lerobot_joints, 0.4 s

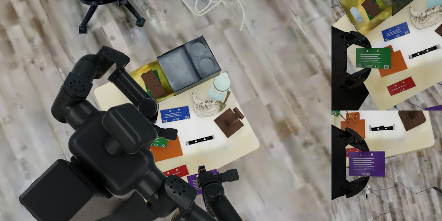R joints -56 -81 117 -130 -132 -12 -49, 165 -304 90, 0 0 -100, -54 -84 0, 92. L joints -47 26 -99 -109 117 51 75, 142 22 87, 0 0 -100, -80 -59 0, 78. Camera 9 -213 1981, 14 14 -98, 69 -72 0
{"right_j1.pos": -56.0, "right_j2.pos": -80.8, "right_j3.pos": 117.0, "right_j4.pos": -129.6, "right_j5.pos": -132.0, "right_j6.pos": -12.0, "right_j7.pos": -49.4, "right_grip.pos": 87, "left_j1.pos": -47.4, "left_j2.pos": 25.9, "left_j3.pos": -98.6, "left_j4.pos": -109.3, "left_j5.pos": 116.9, "left_j6.pos": 50.8, "left_j7.pos": 74.7, "left_grip.pos": 74}

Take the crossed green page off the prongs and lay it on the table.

{"right_j1.pos": -56.0, "right_j2.pos": -80.8, "right_j3.pos": 117.0, "right_j4.pos": -129.6, "right_j5.pos": -132.0, "right_j6.pos": -12.0, "right_j7.pos": -49.4, "right_grip.pos": 76, "left_j1.pos": -52.0, "left_j2.pos": 32.2, "left_j3.pos": -102.4, "left_j4.pos": -116.2, "left_j5.pos": 106.7, "left_j6.pos": 63.7, "left_j7.pos": 63.6, "left_grip.pos": 62}
